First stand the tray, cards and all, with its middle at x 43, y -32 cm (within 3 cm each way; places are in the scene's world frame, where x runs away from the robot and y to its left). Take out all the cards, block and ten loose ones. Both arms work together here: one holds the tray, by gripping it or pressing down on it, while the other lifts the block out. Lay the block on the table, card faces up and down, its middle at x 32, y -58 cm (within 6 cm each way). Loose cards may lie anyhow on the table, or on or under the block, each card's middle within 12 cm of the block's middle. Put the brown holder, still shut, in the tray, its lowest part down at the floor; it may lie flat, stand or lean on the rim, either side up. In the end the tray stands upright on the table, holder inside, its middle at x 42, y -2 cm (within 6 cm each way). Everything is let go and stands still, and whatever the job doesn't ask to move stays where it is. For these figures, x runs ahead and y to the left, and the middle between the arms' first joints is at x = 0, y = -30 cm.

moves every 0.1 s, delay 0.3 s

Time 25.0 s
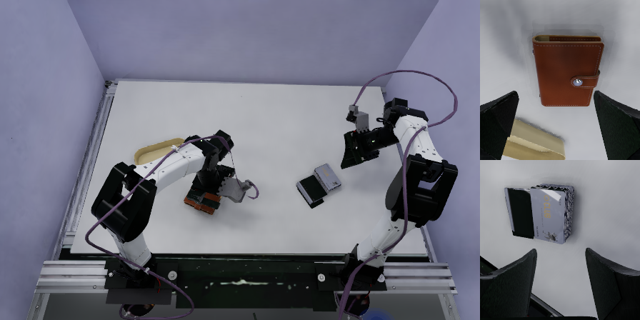C559 R596715378452586519581536546054 L483728356516599494461501408086

R496488498 L501499497
R497491498
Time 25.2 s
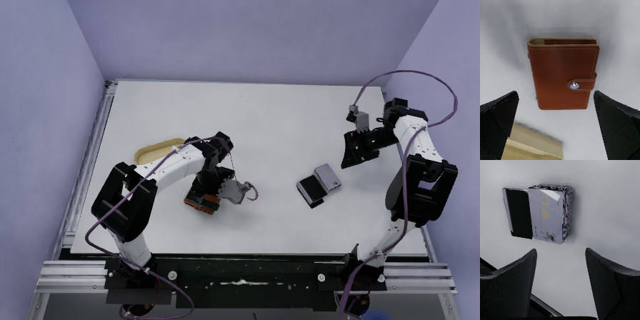C559 R596715378453586519582535545054 L483729355517598492460500408086

R498495498
R498500498 L500498501
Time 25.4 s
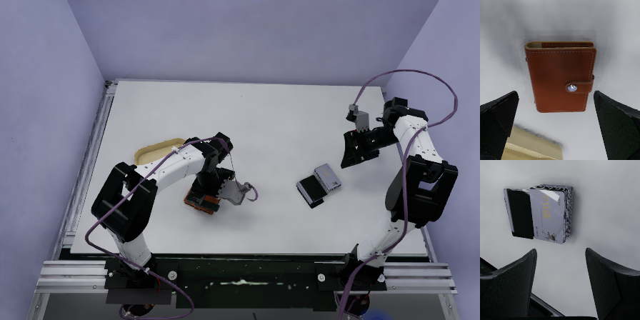C559 R596713378453586520582534545054 L484730354517598491460499408086

R498502498 L500498501
R499502498 L500498501
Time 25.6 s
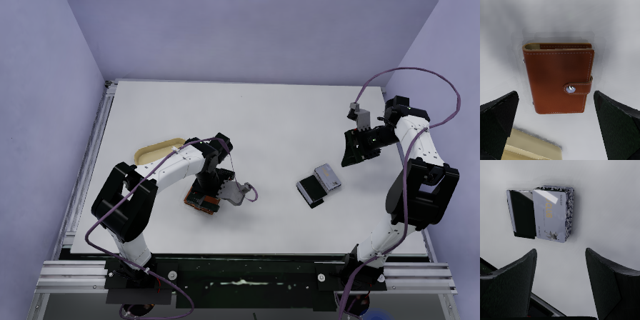C559 R595711378453586522583533546054 L484730354518598491460499409086

R499502499 L500498501
R499502499 L500498501
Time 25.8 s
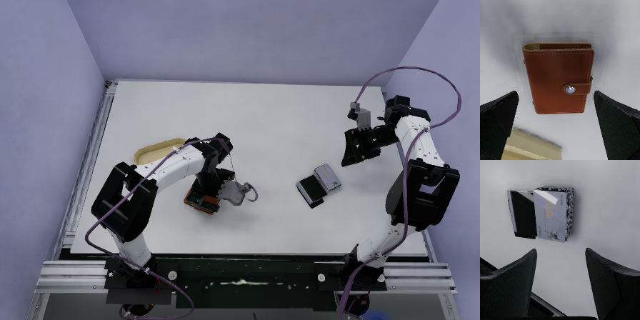C559 R595711378453586522583533545054 L484730354518598491460499409086

R499502499 L500498501
R499502499
hold
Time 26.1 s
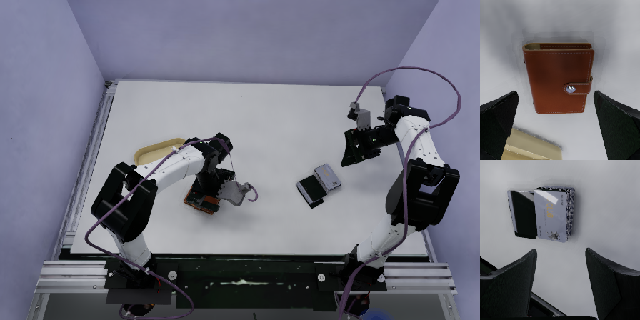C559 R595711378453586522583533545054 L484730354518598491460499409086

hold
hold
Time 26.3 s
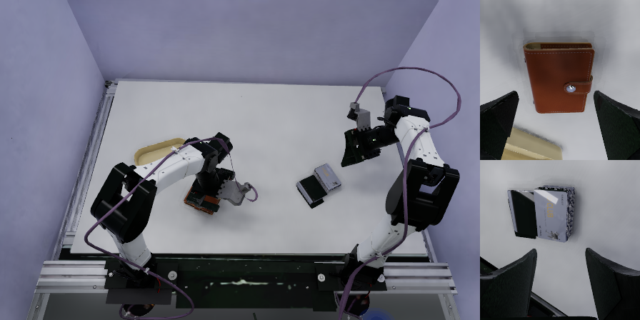C559 R595711377453586521583534545054 L484729354518598491460499408086

L501500499
L502500497
L503501495
L504501494
L503506495
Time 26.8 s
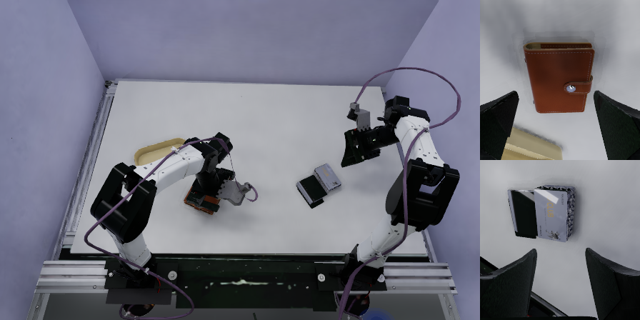C559 R595712377453586521583534545054 L484729354518598491459499409086

L502511496
L502518498
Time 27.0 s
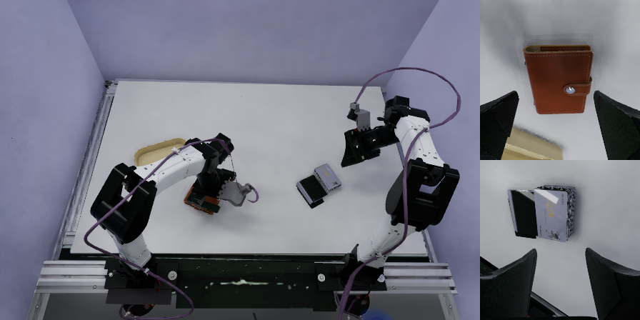C559 R595712377453586521583534545054 L485729353518598491458500409086

L503523498
L504524500
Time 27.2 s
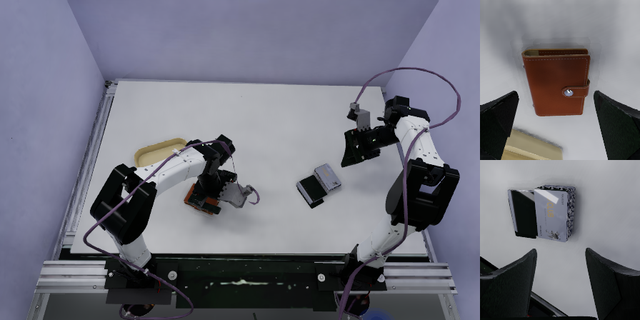C559 R595711377453586521583534545054 L485730352518598491458500409086

L504525500
L502520501
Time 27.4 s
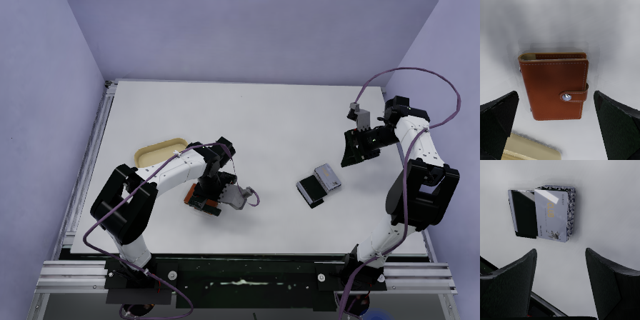C559 R595711377453586521583534545054 L485732352518598492458500409086

L501515500
L500510500
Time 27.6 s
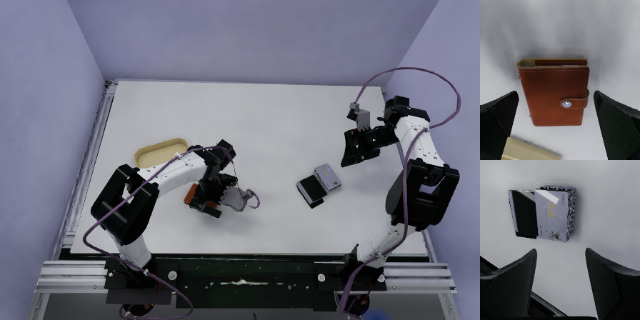C559 R595711377453586521582534545054 L486734352519598493458501409086

L499507499
L498507499498499502460
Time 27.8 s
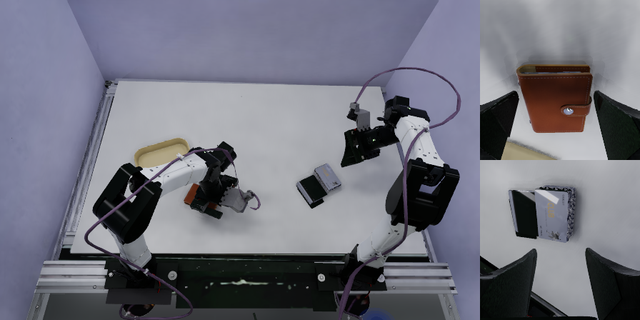C559 R595711377453586521582534545054 L487735352519598493458502409086

L498507499498499502460
L498507499498499502460
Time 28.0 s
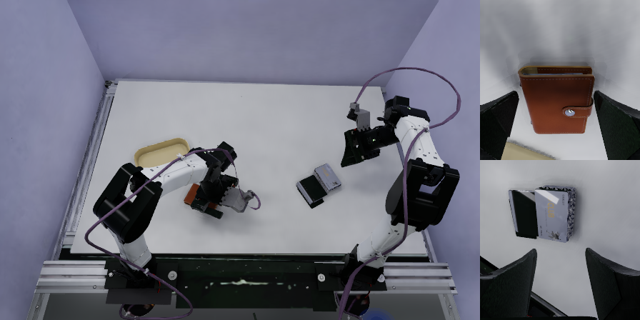C559 R595711377453586521582534545054 L487735352520598493459502409086

L498507499498499502460
L498507499498499502460
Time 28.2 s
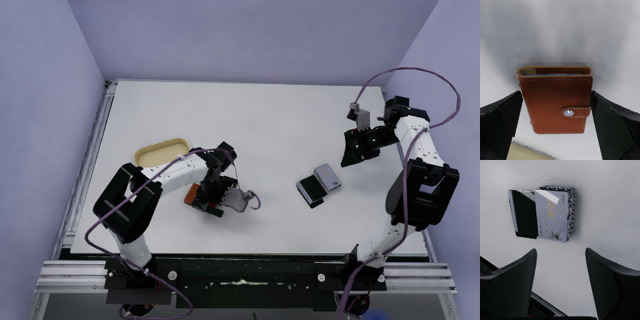C559 R595712377453586521582534545054 L487735352520598493459502409073

L498507499498499502460
L498501500
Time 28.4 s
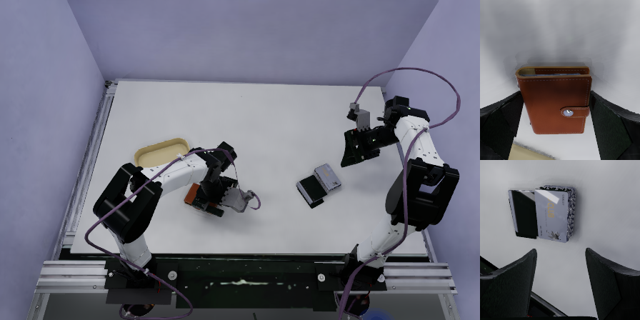C559 R595712377453586521582534545054 L487735352520598493459502409073

L497495501
L494477504
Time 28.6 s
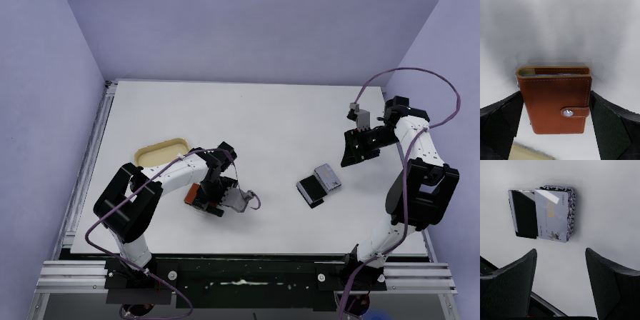C559 R595712377453586521582534545054 L487736352520598493459502409073

L492460508
L484450523500493501490
L473447536500487502490
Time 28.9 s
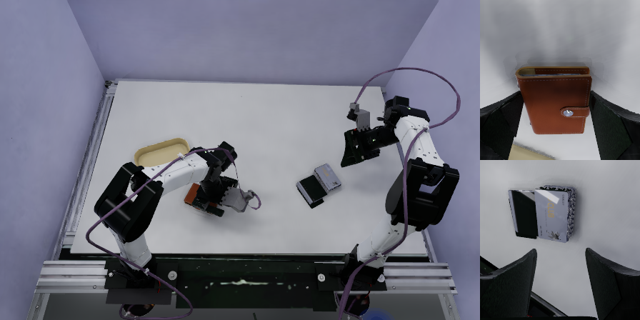C559 R595712377453586521582534545054 L487735352519598492459501409073

L458462548500478504490
L450478553498473506490
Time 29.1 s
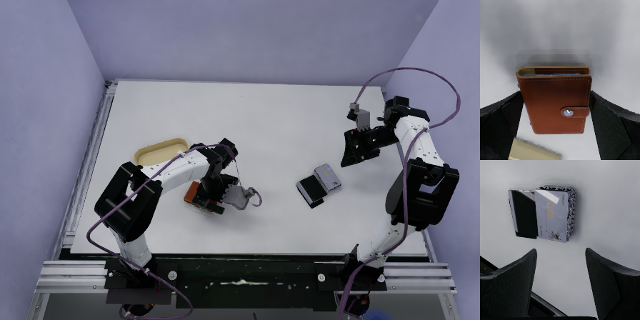C559 R595712377453586521582534545054 L487729355519598492460501408073

L446493555497469508490
L446497556496467508490
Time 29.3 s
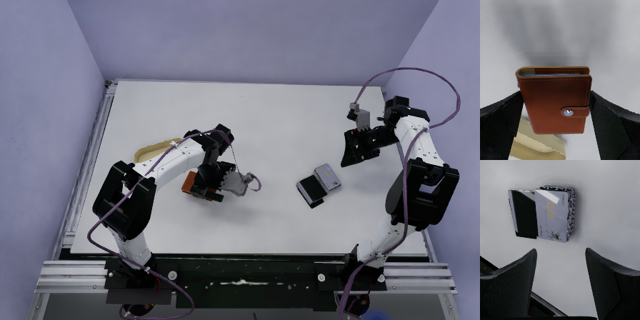C559 R595712377453586521582534545054 L484723361521598496467503406073

L448494559498466507490
L450491560500465507490
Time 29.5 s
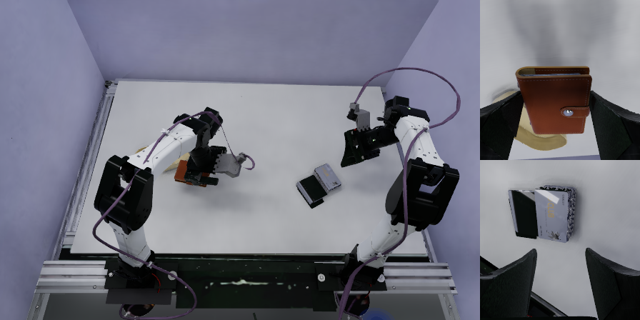C559 R595712377453586521582534545054 L476721373519598498485501401073

L453494553500470506490
L457498545499475506490
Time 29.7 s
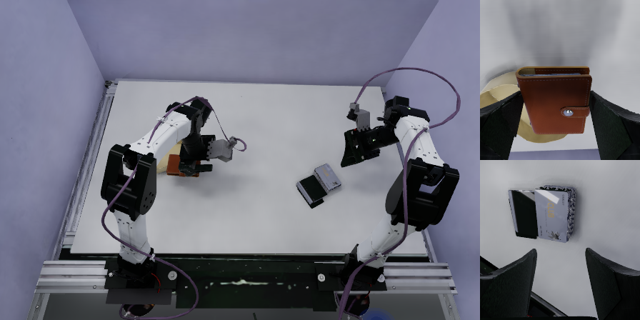C559 R595712377453586521582534545054 L468722383516599499502499400073

L468501528498484505490
L476502516498491504490
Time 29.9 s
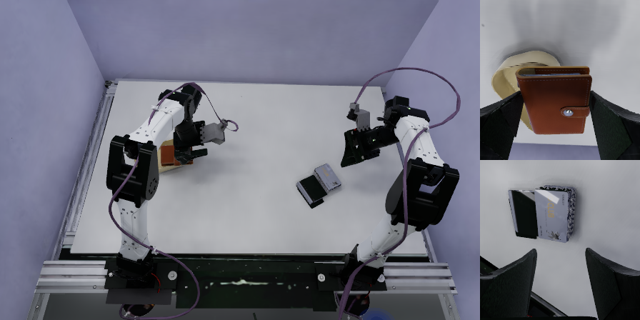C559 R595712377453586521582534545054 L462722395514599503519501402073

L485498504498496503490
L491493500
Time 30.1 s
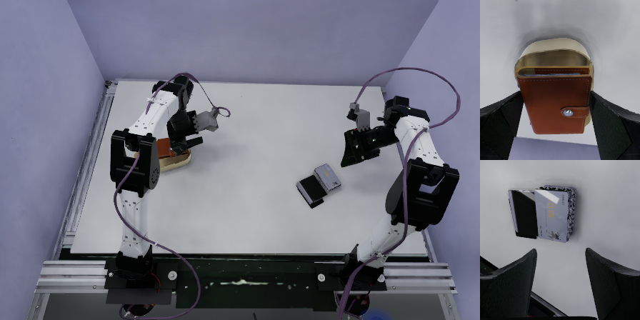C559 R595712377453586521582534545054 L457723402511599504529501404073

L493490501
L493490501
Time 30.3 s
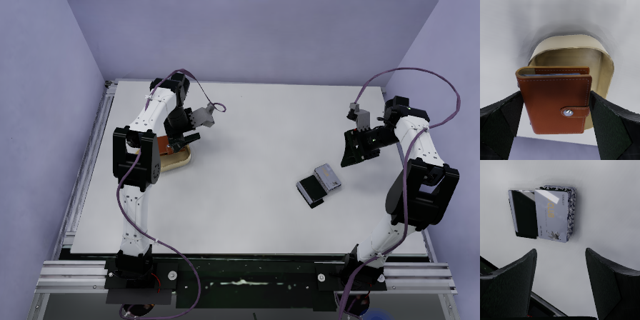C559 R595712377453586521582534545054 L455725402510599502531499405073

L493491501
L493491501
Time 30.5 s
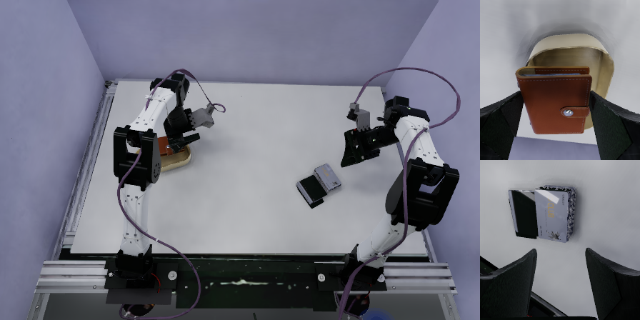C559 R595712377453586521582534545054 L455725402510599502531499405073

L493492501
L494494500
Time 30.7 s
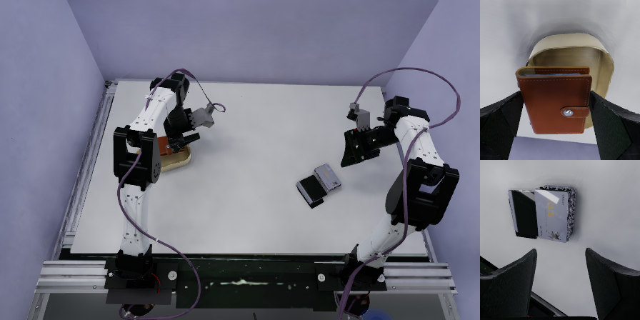C559 R595712377453586521582534545054 L455725402510599502531499405073

L496496499
L499496500
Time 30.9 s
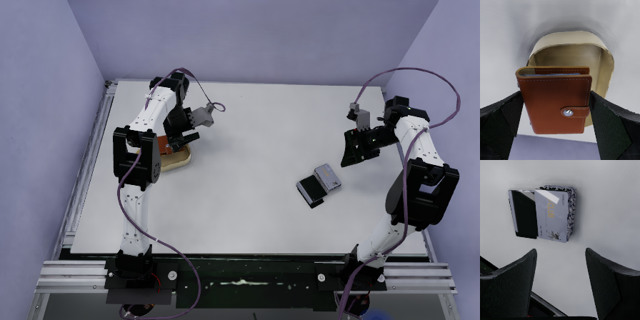C559 R595712377453586521582534545054 L454724403509600502531499405073

L501497501
L502497501
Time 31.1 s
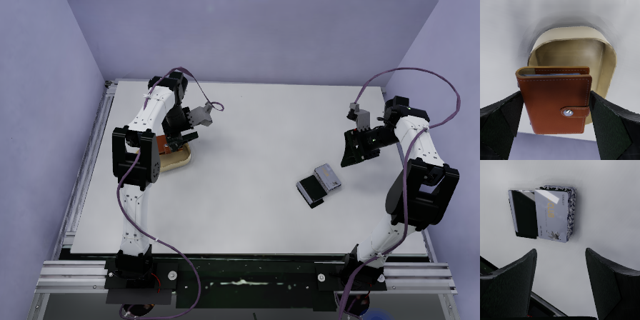C559 R595712377453586521582534545054 L453724403508600502532499405073

L502497501
L501497501
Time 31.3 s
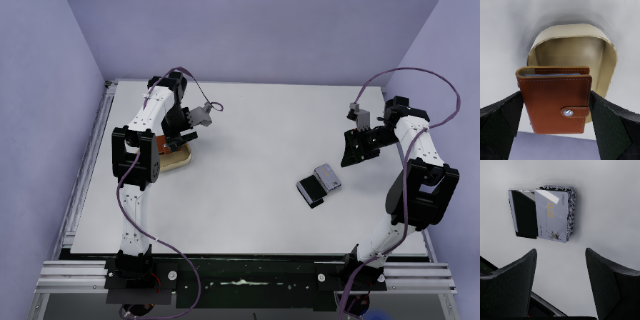C559 R595712377453586521582534545054 L453724403508600502532499405073

L501497501
L501497501
L502497501
L501497501
L501497501
L499499495501499499490
L496500490
L492503482501498499490
L489504478501497499490
L491507486502497499490
L494510495502497499490
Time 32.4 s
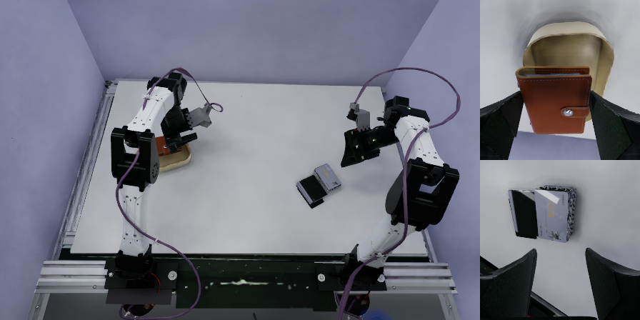C559 R595712377453586521582534545054 L452724399508600501532498405073

L498516502
L499522501
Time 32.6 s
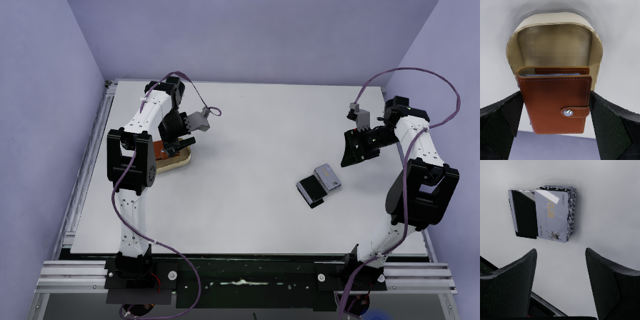C559 R595712377453586521582534545054 L450724395508600501534498406073

L499527499
L499530499
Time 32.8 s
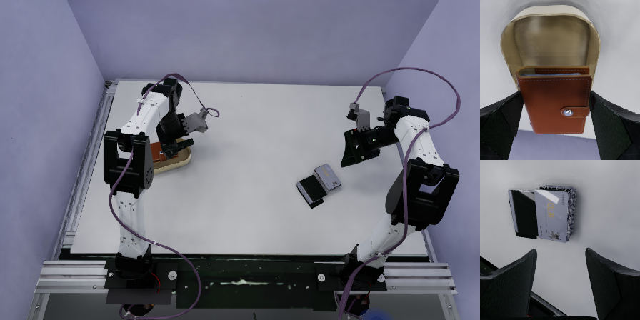C559 R595712377453586521582534545054 L450724396508600503534500406073

L499529500
L499528501
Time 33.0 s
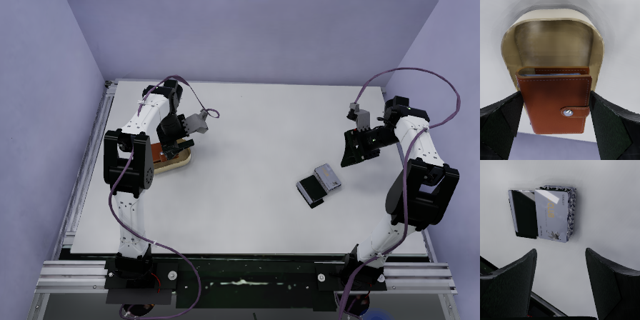C559 R595712377453586521582534545054 L450727396508600503535500406073

L499523500
L499520499
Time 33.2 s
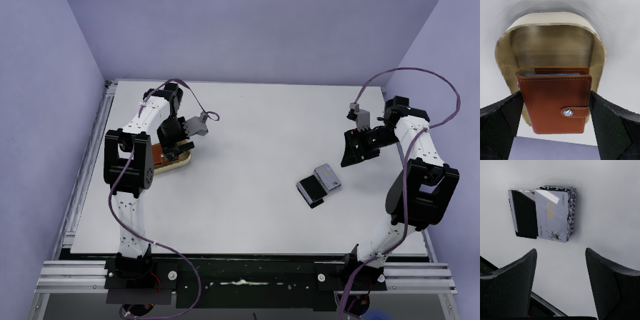C559 R595712377453586521582534545054 L450730396508600503535500406073

L498517498498500500514
L498516496497500500511
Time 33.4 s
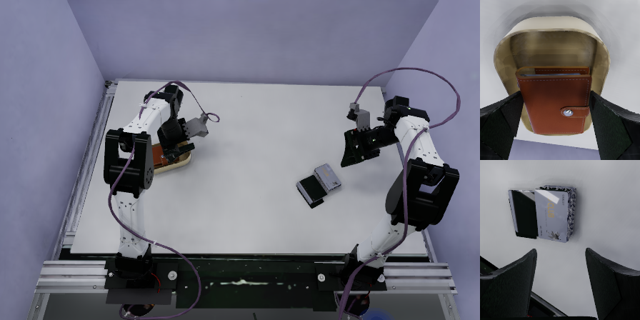C559 R595712377453586521582534545054 L450731396509600504535501406073

L498516495497500500511
L498516495497500500500
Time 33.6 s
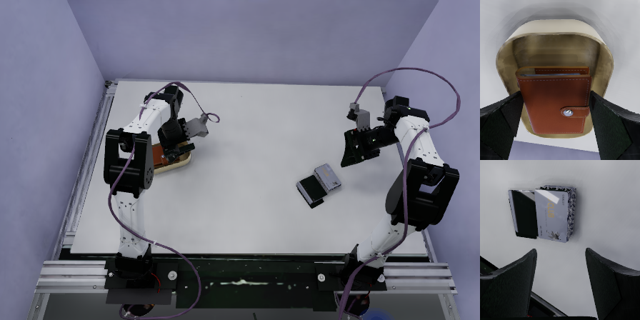C559 R595712377453586521582534545054 L450731397509599505535502406073

L498515495497500500500
L498511497
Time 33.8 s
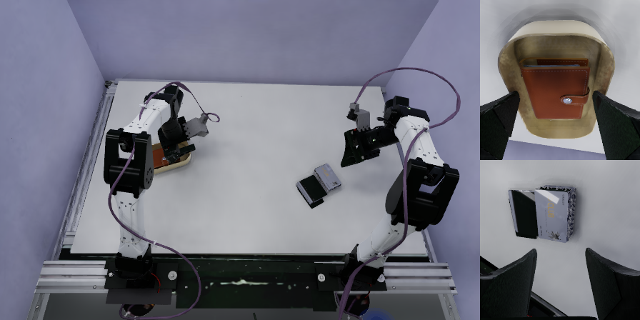C559 R595712377453586521582534545054 L450732397509599506535502406084

L499509499
L500507499
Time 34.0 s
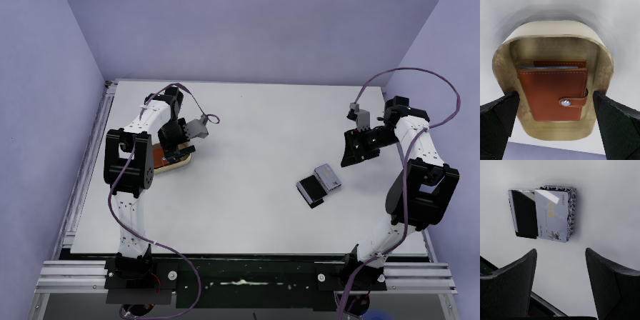C559 R595712377453586521582534545054 L450733396509600505535501406084

L500504499
hold
